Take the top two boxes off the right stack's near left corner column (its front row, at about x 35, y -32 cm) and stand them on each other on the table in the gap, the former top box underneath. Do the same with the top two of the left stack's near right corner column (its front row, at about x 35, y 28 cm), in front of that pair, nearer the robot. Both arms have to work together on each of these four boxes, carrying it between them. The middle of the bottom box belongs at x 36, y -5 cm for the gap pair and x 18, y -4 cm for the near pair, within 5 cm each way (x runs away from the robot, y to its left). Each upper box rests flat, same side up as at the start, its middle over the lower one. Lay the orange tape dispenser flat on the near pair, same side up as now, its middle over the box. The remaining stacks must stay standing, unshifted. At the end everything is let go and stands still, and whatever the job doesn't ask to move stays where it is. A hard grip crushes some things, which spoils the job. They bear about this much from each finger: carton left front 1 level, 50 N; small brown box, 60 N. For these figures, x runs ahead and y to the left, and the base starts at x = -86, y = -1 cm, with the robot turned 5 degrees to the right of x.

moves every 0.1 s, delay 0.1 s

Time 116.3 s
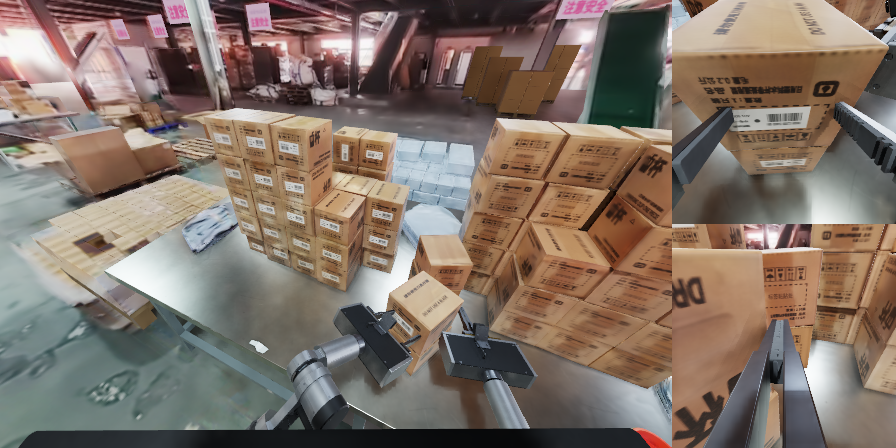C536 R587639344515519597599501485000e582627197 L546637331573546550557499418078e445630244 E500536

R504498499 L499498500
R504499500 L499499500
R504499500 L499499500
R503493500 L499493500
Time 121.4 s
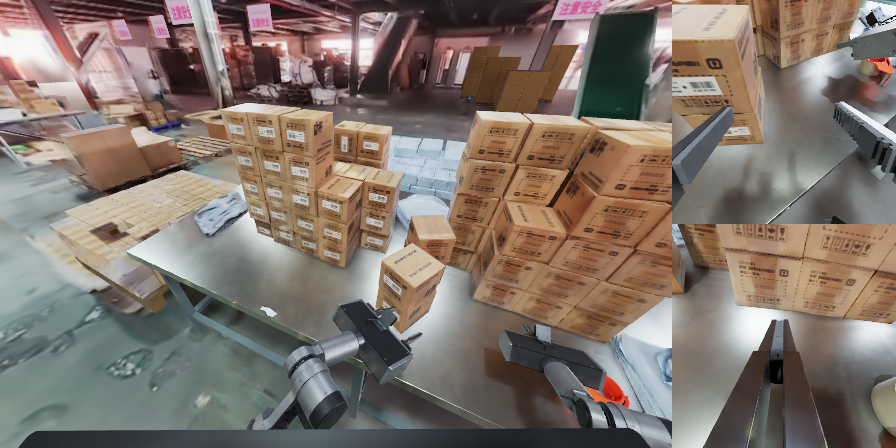C536 R637661341542549576590488458000e595640213 L547639332574546550556499417078e447635246 E500536

R555510476488512507500e520504527
R546506475489510509500e520502528
R538502475491509510500e520501527
R529500476492508511500e519499526
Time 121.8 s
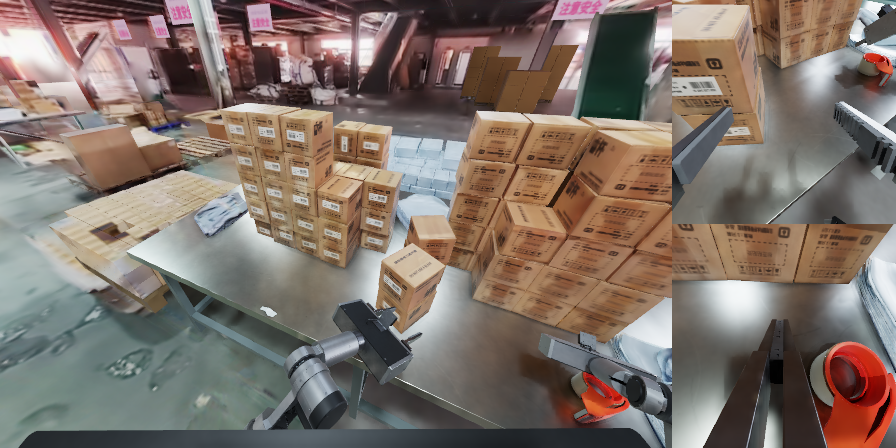C536 R661667330548567556583487445000e603642225 L547639332574546550556499417078e447635246 E500536

R521498479493506511500e518498524
R514496483495505511500e516497521
R509495486497504510500e513497517
R505495489498502508500e510497513
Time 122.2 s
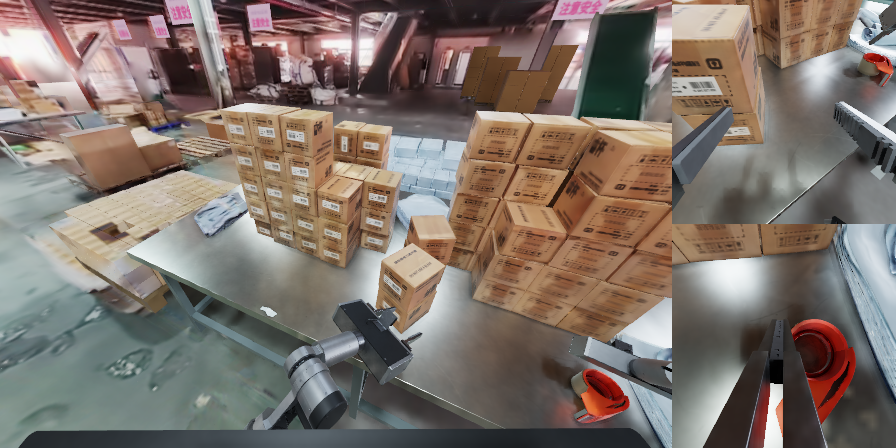C536 R672666320539581543578495438000e611642236 L547639332574546550556499417078e447635246 E500536

R503496492499501506500e507498509
R501497496500501503500e504498505
R500498499e502499502
hold
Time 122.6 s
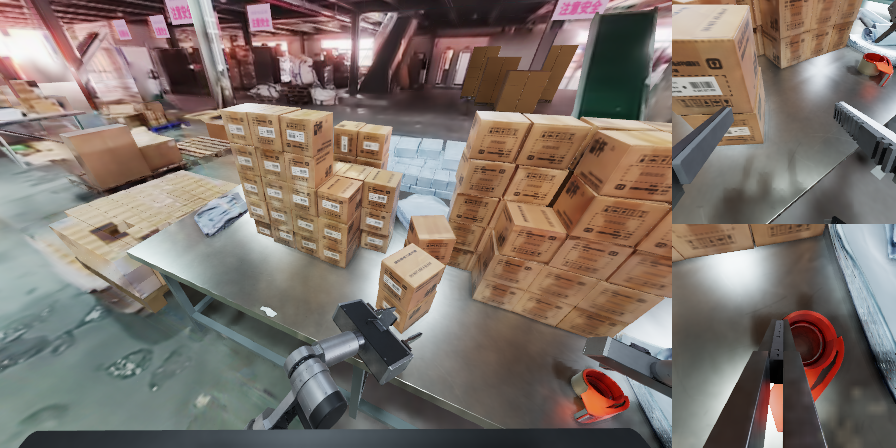C536 R673665317534585541577500436000e614641239 L547639332574546550556499417078e447635246 E500536

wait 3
R500505501500500500540
R500511502500500500540
R499513502500500501532
R499513501500500501519
